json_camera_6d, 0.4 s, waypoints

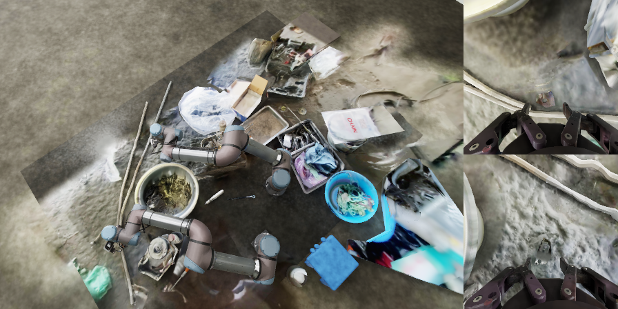R -451 -57 1726, 7 32 94, -26 -91 33, 67. L -700 541 1514, -16 41 90, 45 84 -30, 77. Camera 1683, 0 -34 -94
{"right": {"position": [-0.451, -0.057, 1.726], "rotation": [-0.963, 0.270, -0.024, -0.263, -0.908, 0.327], "gripper": 0.067}, "left": {"position": [-0.700, 0.541, 1.514], "rotation": [0.879, -0.357, 0.315, 0.450, 0.840, -0.303], "gripper": 0.077}}

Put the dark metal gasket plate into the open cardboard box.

{"right": {"position": [-0.454, -0.053, 1.734], "rotation": [-0.965, 0.260, -0.019, -0.252, -0.910, 0.328], "gripper": 0.068}, "left": {"position": [-0.704, 0.545, 1.519], "rotation": [0.875, -0.365, 0.317, 0.457, 0.837, -0.301], "gripper": 0.078}}
